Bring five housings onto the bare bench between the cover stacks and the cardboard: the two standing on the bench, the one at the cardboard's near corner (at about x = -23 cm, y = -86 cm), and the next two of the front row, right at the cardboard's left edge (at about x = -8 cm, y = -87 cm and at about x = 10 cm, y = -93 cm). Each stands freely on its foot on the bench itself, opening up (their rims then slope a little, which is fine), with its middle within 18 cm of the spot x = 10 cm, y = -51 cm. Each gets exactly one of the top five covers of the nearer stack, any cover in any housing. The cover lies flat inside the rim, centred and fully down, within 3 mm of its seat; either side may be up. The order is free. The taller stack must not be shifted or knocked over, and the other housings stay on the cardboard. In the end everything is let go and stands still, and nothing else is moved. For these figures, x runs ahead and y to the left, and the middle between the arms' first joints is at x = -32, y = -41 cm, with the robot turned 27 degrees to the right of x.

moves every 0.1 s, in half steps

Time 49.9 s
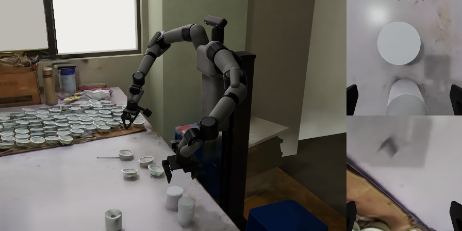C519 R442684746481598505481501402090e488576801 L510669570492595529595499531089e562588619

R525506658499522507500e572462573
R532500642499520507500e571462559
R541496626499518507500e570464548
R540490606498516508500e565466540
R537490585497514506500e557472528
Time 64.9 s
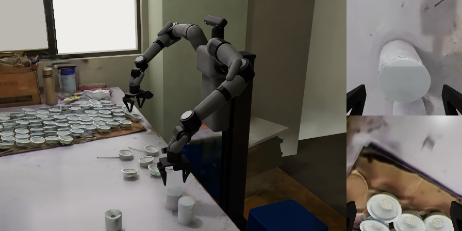C519 R449667759500600500448500414090e502567814 L504680582501600501595499532074e568579621

L500512496
L498510496
L497508495
L497508495
L498508496
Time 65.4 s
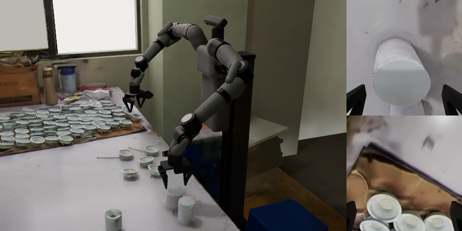C519 R449667759500600500448500414090e502567814 L505682581501600501595499532074e567581621

L495508496
L496506497
L497504499
L496500500
L496500500
L496502500
L496500500
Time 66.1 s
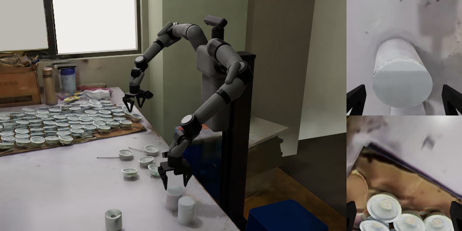C519 R449667759500600500448500414090e502567814 L505683581501600501595499532074e567582621

hold
hold
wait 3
L501504497
L503508496
L503512496
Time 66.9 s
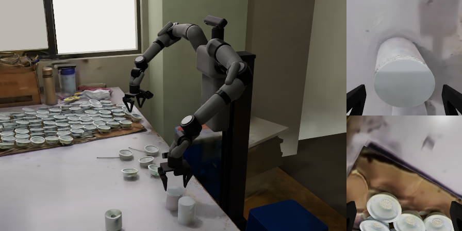C519 R449667759500600500448500414090e502567814 L505684580500600500595500532074e566582621

L502510499
L500508500
L500506500
L500504500
hold
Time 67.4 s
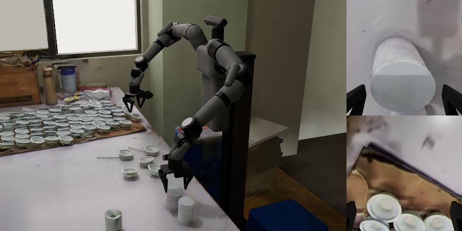C519 R449667759500600500448500414090e502567814 L505686579501600501595499532074e566583621

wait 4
L500500500498500501495
L500500500498500501495
L502500499499500498490
L504500498499500498491
L503500501500500500494
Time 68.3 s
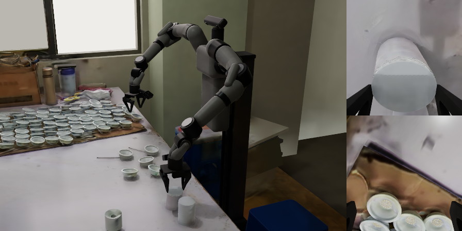C519 R449667759500600500448500414090e502567814 L505685579500600500595500531060e566583621

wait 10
L500498500
L500494500
L500486504
L499480507
L491478521
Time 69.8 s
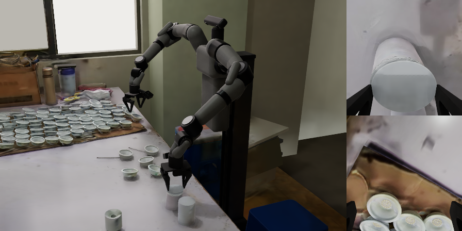C519 R449667759500600500448500414090e502567814 L505684580500600500595500531060e567582621

L485480531
L477488554499504503500
L471494564497506506500
L470496562496506509500
L470496558494506510500
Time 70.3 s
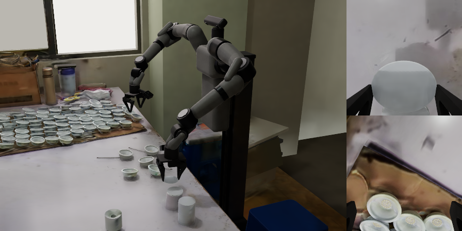C519 R449667759500600500448500414090e502567814 L500682595496600498596504528060e569578622

L472494557492508511500
L468496563492510511500
L478496539495506507500
L478496539496508509500
L471496552492510511500
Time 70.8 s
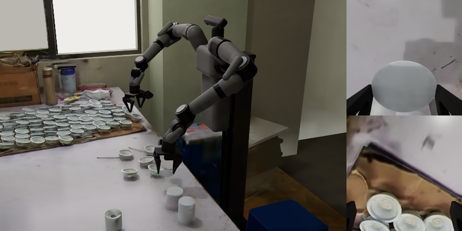C519 R449667759500600500448500414090e502567814 L495681607489599493597513522060e570577622

L467498573493512513500
L473498547496508509500
L471496543496506509500
L470496553494508510500
L466500576497512511500
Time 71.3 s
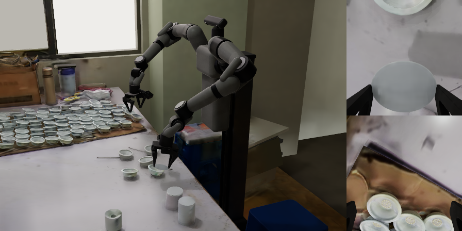C519 R449667759500600500448500414090e502567814 L489681620481598490597521515060e569578622

L466506571497510511500
L472510554496506509500
L480512547498506505500
L487516539
L491520530
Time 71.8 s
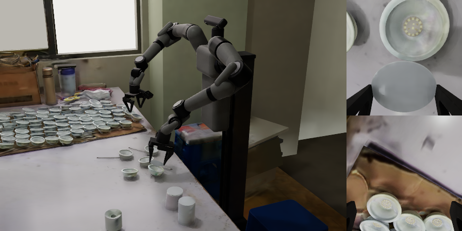C519 R449667759500600500448500414090e502567814 L484684631476596488596526511060e565582622

L495520523
L494516519
L494512515
L494510515
L496510514
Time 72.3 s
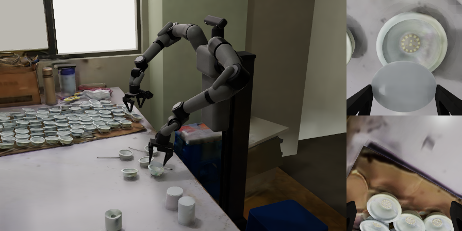C519 R449667759500600500448500414090e502567814 L484686635475596488596526510060e563585622

L495512512
L495512512
L495508512
L497506506
L496502502
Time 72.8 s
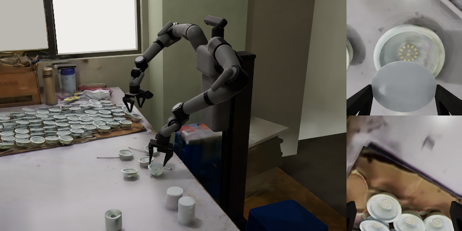C519 R449667759500600500448500414090e502567814 L484688637475596489596526510060e562586622

L496500502
L496502502
L496502500
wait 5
L499508507499500503500
L497516511
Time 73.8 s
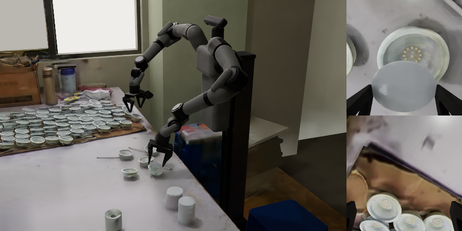C519 R449667759500600500448500414090e502567814 L483689638473596488596528509060e562587622

L500518513
L501514511
L501510506
L501510506
L503512505
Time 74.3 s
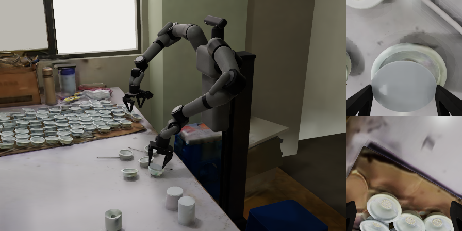C519 R449667759500600500448500414090e502567814 L483692640474596489596528509060e561590622

L501510506
L501510506
L501508506
L502504504
hold
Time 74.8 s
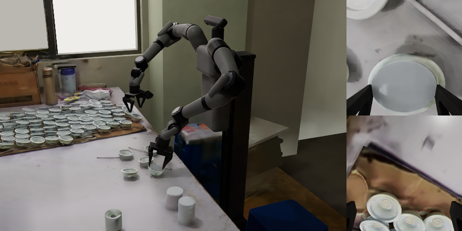C519 R449667759500600500448500414090e502567814 L483694641474596489596527509060e560592623

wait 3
L503490489
L504480482
L505482484
L499484489
L498492505
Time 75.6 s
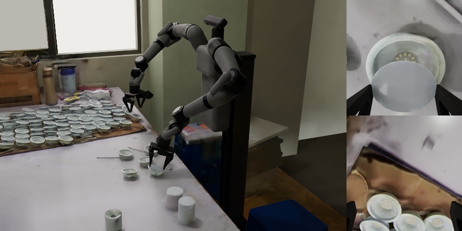C519 R449667759500600500448500414090e502567814 L484692638474596487596528510060e561590622

L500498509
L500502512
L498506513
L498506513
L499506510
L500506509
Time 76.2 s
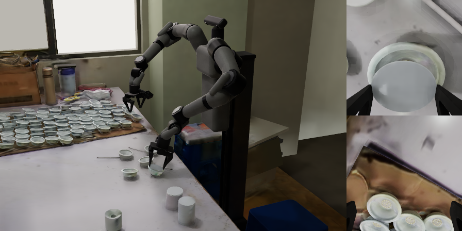C519 R449667759500600500448500414090e502567814 L483693640474596488596528509060e560590622

L500508512
L499506510
L501504506
hold
hold
hold
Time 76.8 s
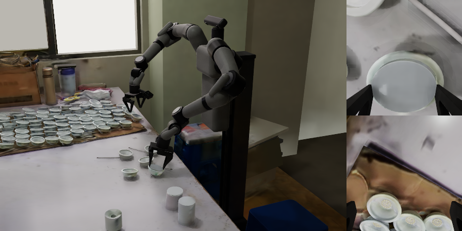C519 R449667759500600500448500414090e502567814 L483693641474596489596527510060e560591623

L500500500500500500514
L500500500500500500514
L500500500500500500508
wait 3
L503488501
L506474503
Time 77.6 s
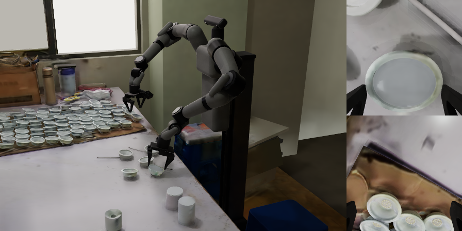C519 R449667759500600500448500414090e502567814 L483694641474596488596527510072e560591623

L511452494
L507432483
L506424474
L507426480
L503454489
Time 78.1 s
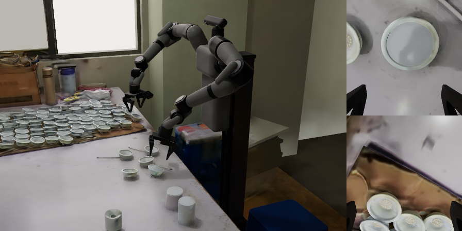C519 R449667759500600500448500414090e502567814 L486680638474596488596527510072e566580622

L500482496
L500496504
L501498506
L501498506
L501498506
L500496504
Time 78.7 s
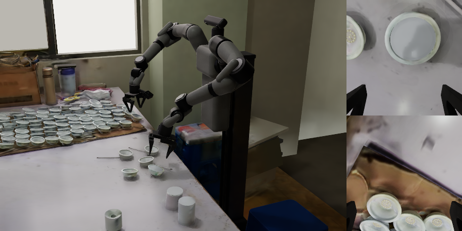C519 R449667759500600500448500414090e502567814 L486677637474596487596528510072e567578623

L498496501
hold
hold
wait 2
L501504493e500500500
L504512470502498495500e500500500
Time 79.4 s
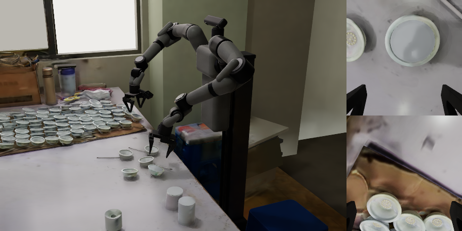C519 R449667759500600500448500414090e502567814 L486677637474596489596527509072e567578623

L509522438500496488500e499500498
L518528399500490484500e499502498
L530532383503488480500e499502498
L537526372505486479500e499502498
L543516367506484481500e499502498
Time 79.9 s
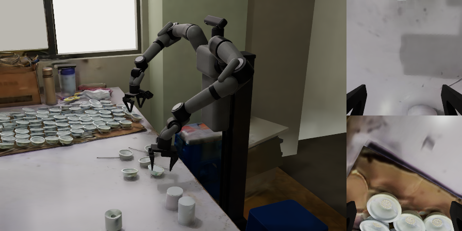C519 R449667759500600500448500414090e502567814 L491683611489599491598512518072e567578622

L548506371509484484500e499502498
L553498380510484485500e499502498
L553492393508486489500e499502498
L545488416508488493500e499500498
L538490440507490496500e499502498
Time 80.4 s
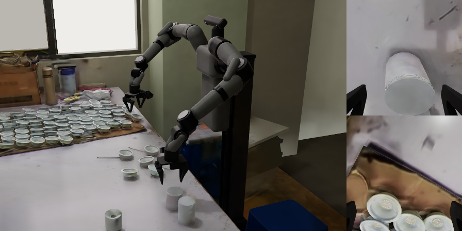C519 R449667759500600500448500414090e502567814 L502681585499600499596501529072e567578622

L524494464504494498500e500502500
L511500487e500502500
L505504497
hold
hold
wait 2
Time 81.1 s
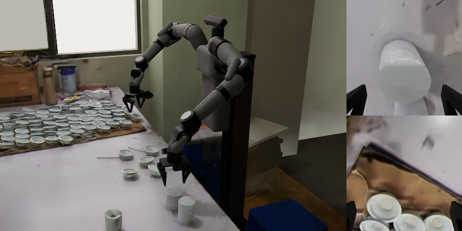C519 R449667759500600500448500414090e502567814 L504680582500600500595500531072e567578621

hold
hold
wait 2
L499508498
L500516496
L500520496
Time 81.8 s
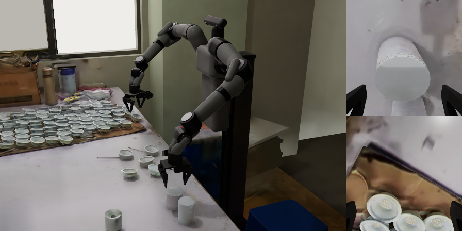C519 R449667759500600500448500414090e502567814 L505681580500600500595500532072e567579621

L498518501
L496510500
L495508496
L495510496
L498512496
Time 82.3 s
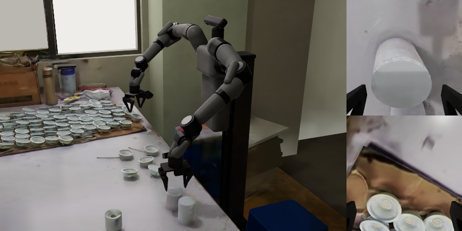C519 R449667759500600500448500414090e502567814 L505684580501600500595499532072e565581621

L499512498
L495510496
L494504497
L496502500
L496502500
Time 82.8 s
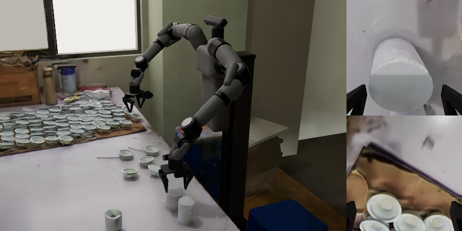C519 R449667759500600500448500414090e502567814 L505686580501600501595499532072e565582621

L496502500
L496502500
hold
L498500501500500500495
L498500501500500500495
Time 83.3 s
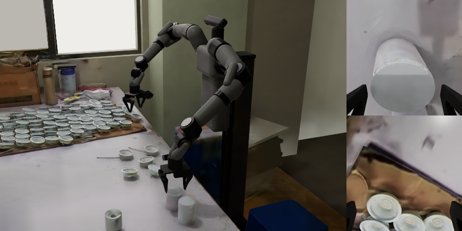C519 R449667759500600500448500414090e502567814 L505686580500600500595500531071e565583621

L500500500500500500490
L500500500500500500492
L500500500500500500495
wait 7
L500496500
L500492500
L499486503
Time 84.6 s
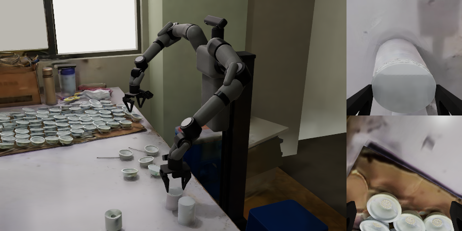C519 R449667759500600500448500414090e502567814 L505686580500600500595500531060e565582621

L499482503
L490478510
L486480519
L470490537499500498500
L457494546496502497500
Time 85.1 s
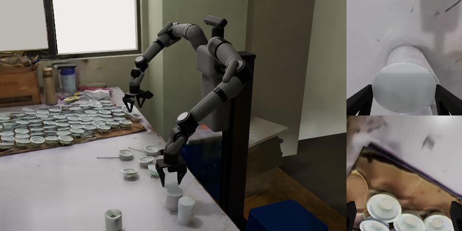C519 R449667759500600500448500414090e502567814 L501682583500600499595501531060e565580621

L457498546
L453500551496506497500
L455500547492506498500
L452502554493508499500
L447500557495508498500
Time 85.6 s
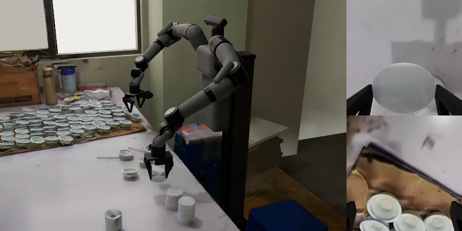C519 R449667759500600500448500414090e502567814 L487682596500600493597502526060e560582622

L449500553492506498500
L451500552492508498500
L448500556492508498500
L449500553492508498500
L450500555493508499500
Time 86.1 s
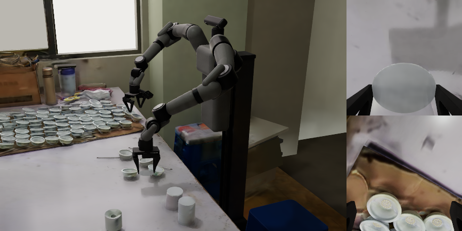C519 R449667759500600500448500414090e502567814 L475682607500599486598503520060e552585623

L451500556493508499500
L450500555492508498500
L450500555494508497500
L448500556495506498500
L455504547495504498500
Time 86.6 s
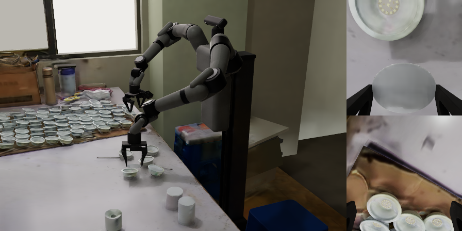C519 R449667759500600500448500414090e502567814 L461681621498598481599504513060e542589626

L468506538495502498500
L477512533496502497500
L486516528496500497500
L490516524
L499518519
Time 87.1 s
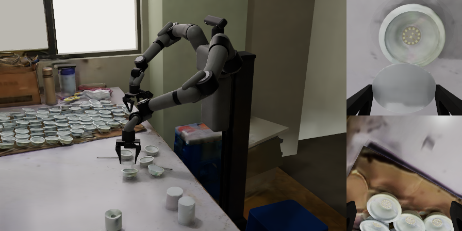C519 R449667759500600500448500414090e502567814 L453683630497598478599505510060e535593630

L506522511
L511524508
L508520507
L506514506
L506512503
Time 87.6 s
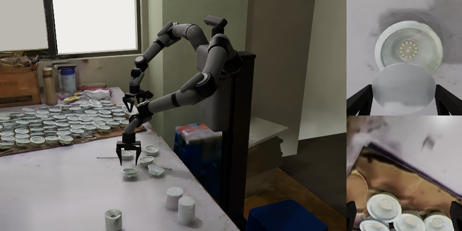C519 R449667759500600500448500414090e502567814 L454686632498598479599504511060e534595631

L506514503
L505514504
L505512504
L504508500
L505506497
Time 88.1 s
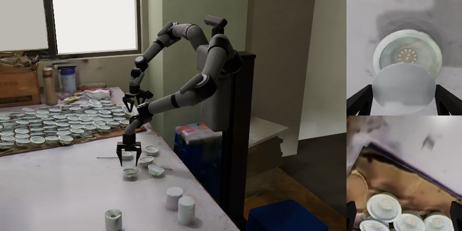C519 R449667759500600500448500414090e502567814 L454688634498598478599504511060e533596632

L504504495
L504504495
L505504497
L504502498
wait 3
L499510503493502499500
L497516506488502500500
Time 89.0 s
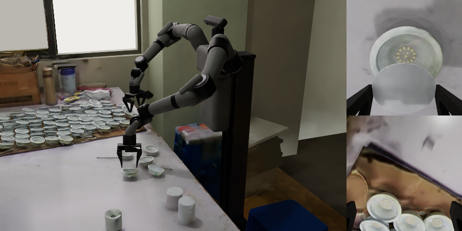C519 R449667759500600500448500414090e502567814 L455690633499597475599504511060e533597632

L495516512493502499500
L497510511
L500510504
L504512503
L503512505
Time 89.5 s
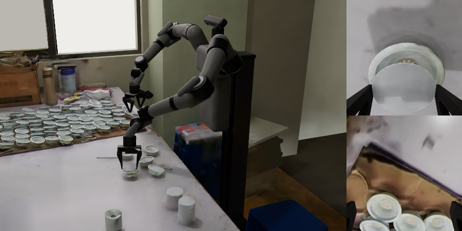C519 R449667759500600500448500414090e502567814 L454692635499596473599504510060e531599634

L503510505
L501510506
L503510505
L502506504
hold
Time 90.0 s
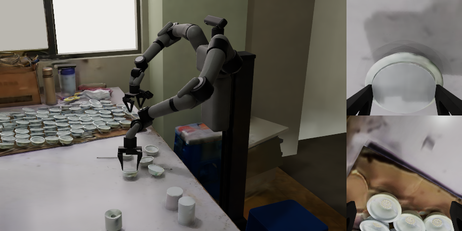C519 R449667759500600500448500414090e502567814 L454694636499596473599504510060e531600634

hold
hold
L499500498500498500514
L500500500500498500514
L500500500500500500508
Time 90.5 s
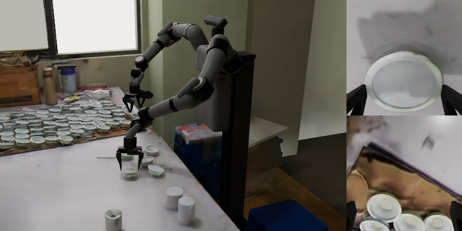C519 R449667759500600500448500414090e502567814 L454694636499596472599504511072e530600634

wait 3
L500486504
L500472509
L509448500
L514422483
L519412469
